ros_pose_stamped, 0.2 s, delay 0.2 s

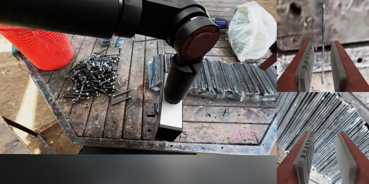R 393 -382 140, 1 1 -100, -57 82 0, 20. L 253 -74 23, 0 -1 -100, 98 -18 0, 15. Base. Head 0 57. Camera 109 0 417, 55 0 -84, 0 -100 1
right_pose: {position: {x: 0.3930, y: -0.3819, z: 0.1402}, orientation: {x: -0.297, y: 0.955, z: 0.002, w: 0.004}}
right_gripper: {position: 0.0196}
left_pose: {position: {x: 0.2529, y: -0.0742, z: 0.0228}, orientation: {x: 0.769, y: 0.639, z: -0.002, w: 0.004}}
left_gripper: {position: 0.0147}
base: {forward: 0.0000, left: 0.0000, turn_left: 0.000}
head: {pan: 0.000, tilt: 1.001}

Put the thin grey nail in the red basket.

right_pose: {position: {x: 0.3929, y: -0.3819, z: 0.1402}, orientation: {x: -0.297, y: 0.955, z: 0.002, w: 0.004}}
right_gripper: {position: 0.0180}
left_pose: {position: {x: 0.2535, y: -0.0741, z: 0.0154}, orientation: {x: 0.769, y: 0.639, z: 0.000, w: 0.004}}
left_gripper: {position: 0.0150}
head: {pan: 0.000, tilt: 0.999}
